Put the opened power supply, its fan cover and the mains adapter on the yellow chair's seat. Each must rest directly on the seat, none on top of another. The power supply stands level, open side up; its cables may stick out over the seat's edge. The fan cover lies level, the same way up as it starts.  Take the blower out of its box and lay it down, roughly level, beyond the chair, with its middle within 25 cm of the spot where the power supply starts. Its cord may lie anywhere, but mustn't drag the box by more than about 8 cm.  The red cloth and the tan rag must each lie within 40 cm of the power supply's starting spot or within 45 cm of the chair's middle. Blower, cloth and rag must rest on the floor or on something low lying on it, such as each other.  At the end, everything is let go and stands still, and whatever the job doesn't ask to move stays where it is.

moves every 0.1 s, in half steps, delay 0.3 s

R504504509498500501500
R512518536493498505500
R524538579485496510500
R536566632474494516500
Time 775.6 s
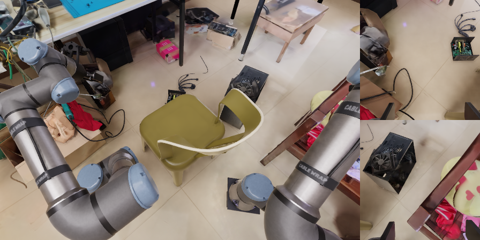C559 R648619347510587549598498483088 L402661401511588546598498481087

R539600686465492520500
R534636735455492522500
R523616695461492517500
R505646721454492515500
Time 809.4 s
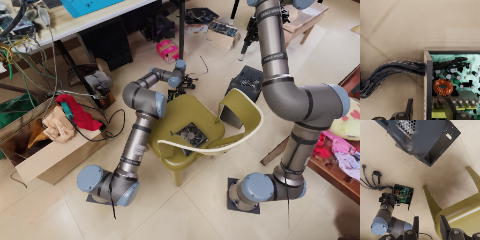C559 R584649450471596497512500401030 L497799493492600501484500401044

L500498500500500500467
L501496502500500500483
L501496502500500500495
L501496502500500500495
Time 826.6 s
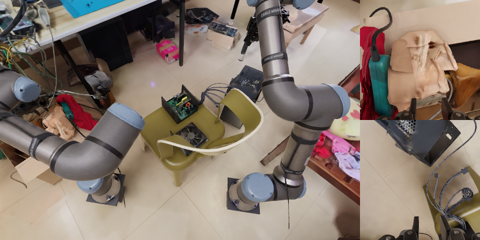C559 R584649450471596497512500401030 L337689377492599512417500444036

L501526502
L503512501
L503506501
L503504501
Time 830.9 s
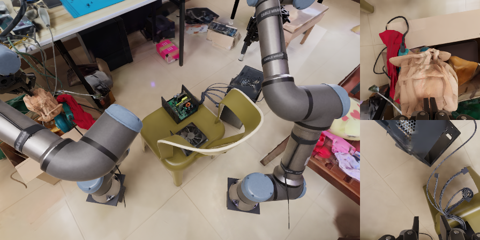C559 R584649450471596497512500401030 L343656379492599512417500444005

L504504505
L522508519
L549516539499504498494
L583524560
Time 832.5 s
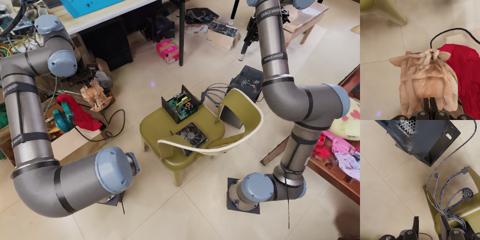C559 R584649450471596497512500401030 L397668399495599510413501451005

L547512495
L523508498
L510506498
L504504500
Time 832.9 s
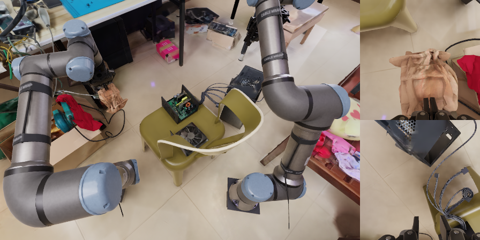C559 R584649450471596497512500401030 L414672399495599509412500453005

hold
hold
hold
L499508509
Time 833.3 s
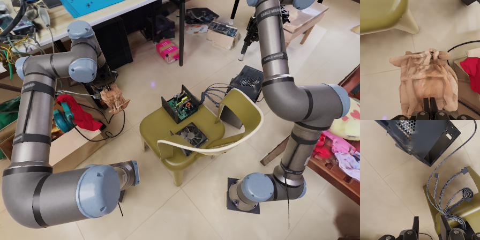C559 R584649450471596497512500401030 L416672399495599509412500453005

L504532533497502499494
L511570567494504496494
L522620603492506495494
L538674633488506492495
L554730651483508489494
L548694619486506492494
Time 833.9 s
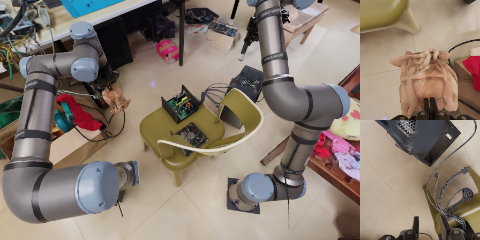C559 R584649450471596497512500401030 L416676402496600508412500453005

L560732616484508491494
L574770602483508489495
L562722577486506492494
L576762563484506491494
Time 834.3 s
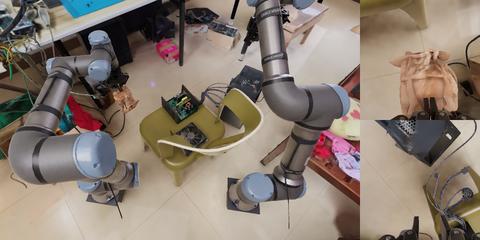C559 R584649450471596497512500401030 L421699418499600503410500456005

L557696538487504494494
L569736525485506493494
L579770504483506494494
L566722498485506495494
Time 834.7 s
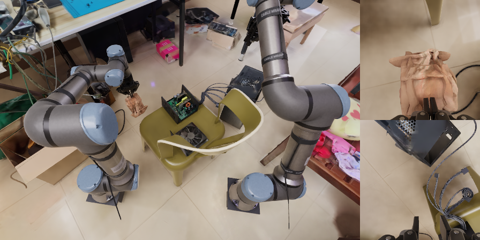C559 R584649450471596497512500401030 L429728429503600496409501458005

L571742477485506493494
L570740458485506495494
L569738446485506495494
L563714440485506495494
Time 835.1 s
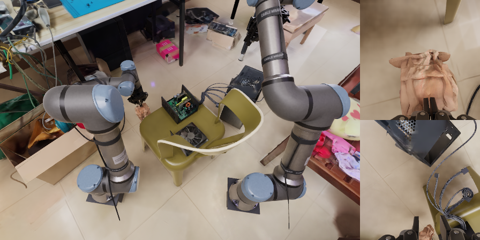C559 R584649450471596497512500401030 L437756431505599490408500460005

L548666445488504496494
L532610460492502497494
L518564474
L509532486
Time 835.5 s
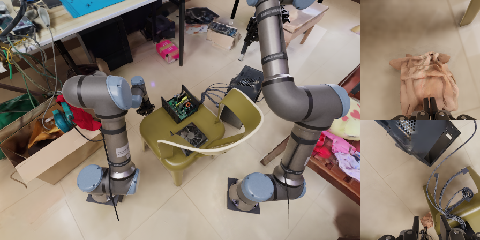C559 R584649450471596497512500401030 L445784426507598483407500463005

L504516494
L501506497
hold
hold
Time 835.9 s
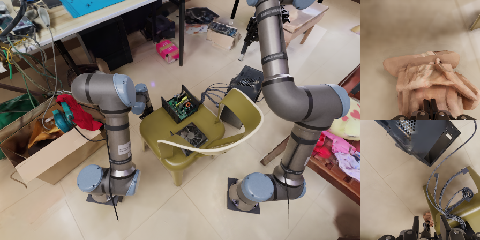C559 R584649450471596497512500401030 L448794422508598481407500463005

L500500500500500500531
L501500502500500500530
L501500502500500500530
L501500502500500500530
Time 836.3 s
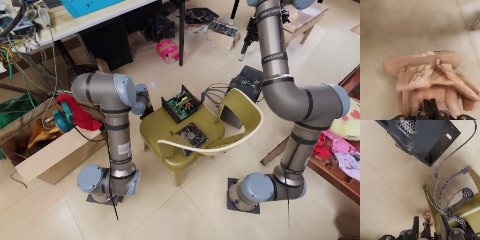C559 R584649450471596497512500401030 L449795422508598481407500463005

L501498502500500500521
L501498502500500500506
hold
hold
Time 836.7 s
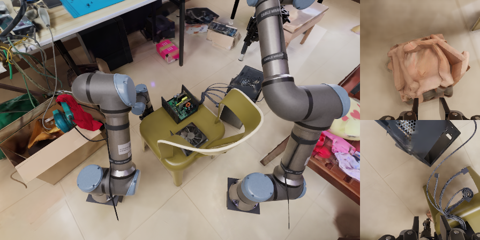C559 R584649450471596497512500401030 L449795422508598481407500463032

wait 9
L493490505
L480456521504500500500
L456406541509500501500
L425342561513500501500
L392278571518500502500
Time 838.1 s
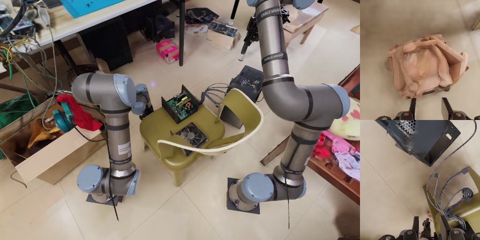C559 R584649450471596497512500401030 L449794422508598481407500463036

L406310557515500501500
L386266548518500502500
L365228528520500503500
L389276517517500504500
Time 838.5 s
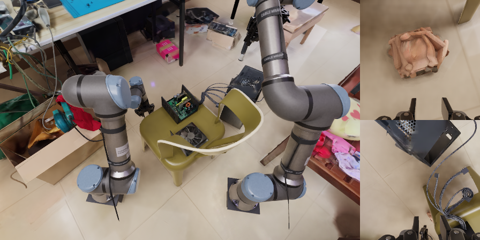C559 R584649450471596497512500401030 L441778428508599485407502463036

L370234492519500505500
L404304485515500505500
L388264459517500506500
L417320461513500506500
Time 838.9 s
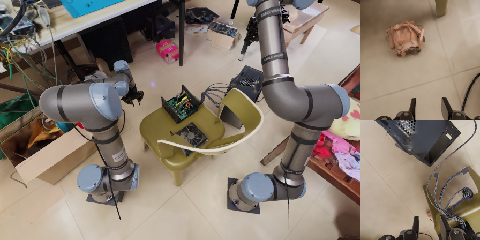C559 R584649450471596497512500401030 L428749433507600493407504464036

L403280430515500507500
L399254397517500511500
L418300409514500509500
L421290383515500511500
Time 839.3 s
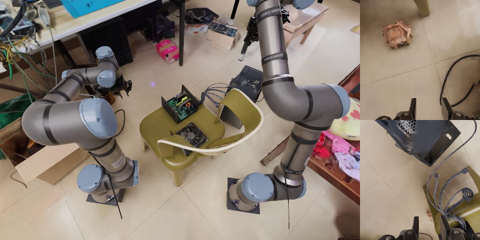C559 R584649450471596497512500401030 L415724430505600500407504464036

L431300366515500511500
L442308355515500511500
L455332359513500512500
L471374385510500509500
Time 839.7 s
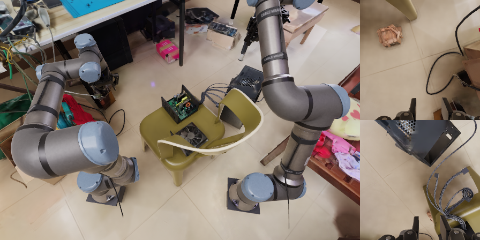C559 R584649450471596497512500401030 L405697419501600506407503464036

L483418421507500506500
L490454452
L494476474
L495488487
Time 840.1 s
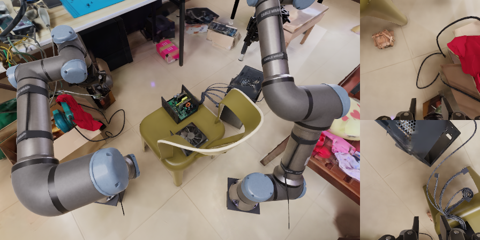C559 R584649450471596497512500401030 L399677403496599512407501464036

L496494495
L497498497
hold
hold
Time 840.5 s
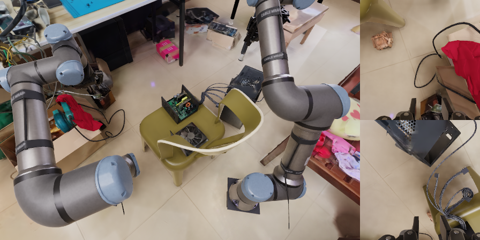C559 R584649450471596497512500401030 L398673399495599513407500464036

hold
L494502502
L479502508502504499500
L454504513504508499500
L426506520507512497500
L395508523511518496500
L369510520514522497500
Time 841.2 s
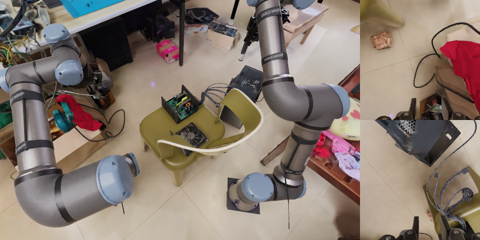C559 R584649450471596497512500401030 L397672398495599513406500465036

L346508518517524500500
L333508511520526503500
L325506503521526505500
L328504493520526507500
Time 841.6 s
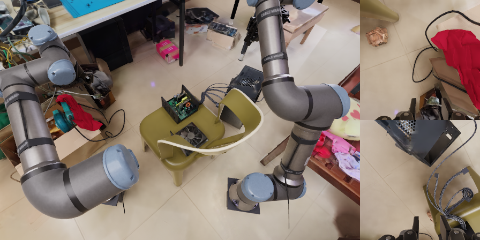C559 R584649450471596497512500401030 L386673401498598518404503471036

L342504485519524510500
L365502483517520511500
L397502484512514508500
L434502489508510505500
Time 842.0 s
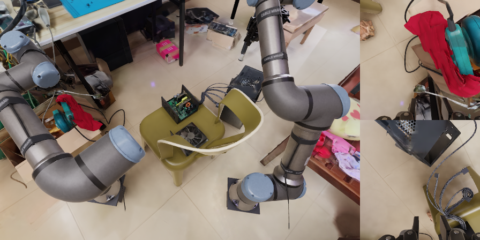C559 R584649450471596497512500401030 L366673402498597526402503482036

L461502493505506502500
L481502496
L491504499
L496504500
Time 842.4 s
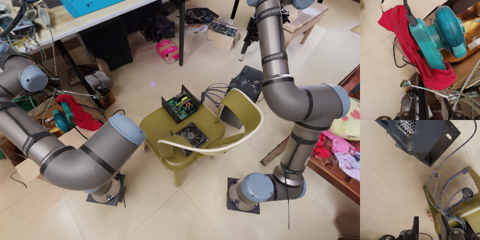C559 R584649450471596497512500401030 L352673400497595532401500489036

hold
hold
hold
hold
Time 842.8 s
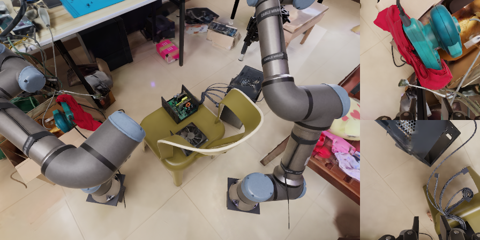C559 R584649450471596497512500401030 L350673399497595533401500490036

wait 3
L495524508500504500500
L483580522500512500500
L474636533500520500500
L475652535500522500500
L482624526500518500500
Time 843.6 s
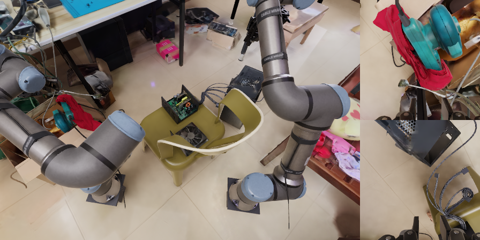C559 R584649450471596497512500401030 L350675400497595533400500490036

L491582516500512500500
L497546508500506500500
L500522504
L501510502
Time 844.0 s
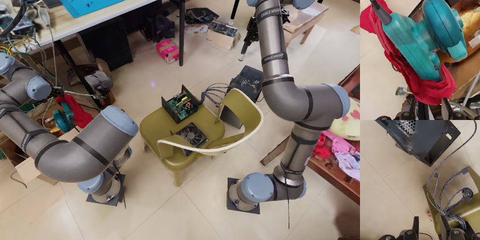C559 R584649450471596497512500401030 L347690403500595533400501498036

L501504502
hold
hold
L500498500501500502464
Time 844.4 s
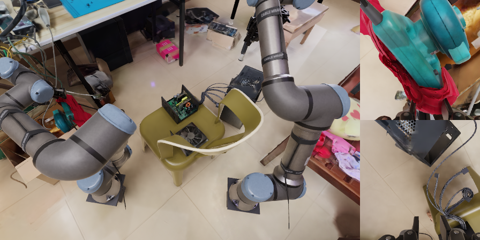C559 R584649450471596497512500401030 L347694404500595533400501499036

L500498500501500502464
L500498500500500500464
hold
L499500498500500500473
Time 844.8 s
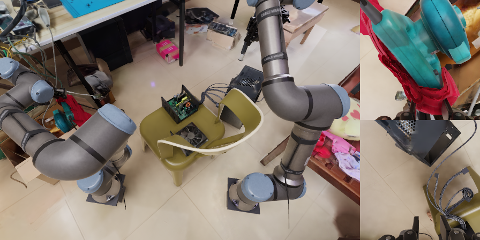C559 R584649450471596497512500401030 L347694404500595533400500500036

L499500498500500500474
L499498498500500500473
hold
hold
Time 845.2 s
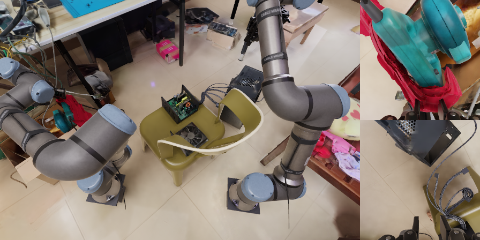C559 R584649450471596497512500401030 L347694404500594533400500500026

hold
hold
hold
hold
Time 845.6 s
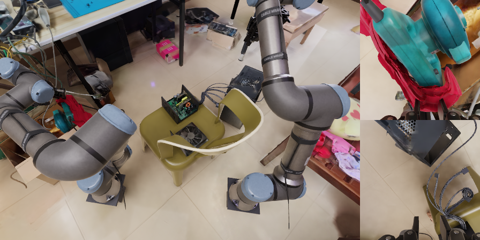C559 R584649450471596497512500401030 L347694404500595533400500500026

hold
hold
L499488498
L498456490504500499490
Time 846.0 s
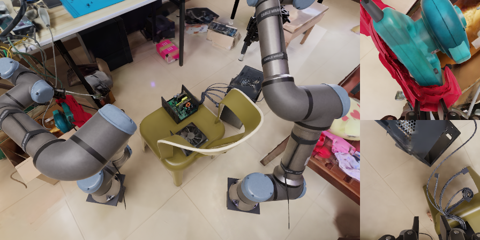C559 R584649450471596497512500401030 L347694404500595533400500500026

L501408476507498495490
L510356460512498493490
L525308443518496491490
L544276432522496490490
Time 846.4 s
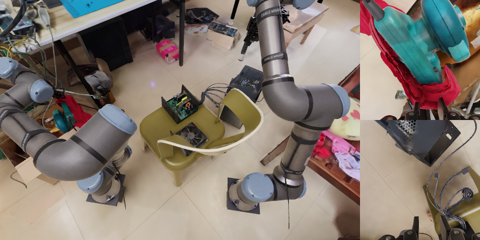C559 R584649450471596497512500401030 L347692404500594533400500500026

L568264425524496491490
L559318441519496493490
L571332445517496494490
L572358453516496496490
